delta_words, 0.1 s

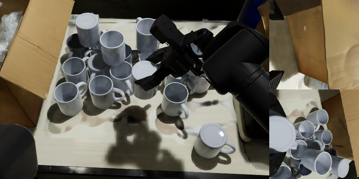R 20 656 475, -60 76 23, 37 1 93, 81. L -535 725 271, 24 58 78, 96 -3 -28, 108. Camera 862, -1 84 54, 100 1 0

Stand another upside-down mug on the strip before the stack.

R left 2 down 17 near 42 ccw 14 tipright 1 close 11
